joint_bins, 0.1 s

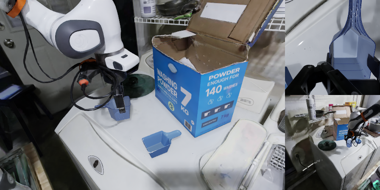R joints -5 -11 -1 -148 -1 138 29, 434 -40 81, 2 0 -100, 55 84 1, 63. Camera 197 -455 441, 52 64 -57, 73 -68 -9

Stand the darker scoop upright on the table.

127 131 128 129 128 131 133 65
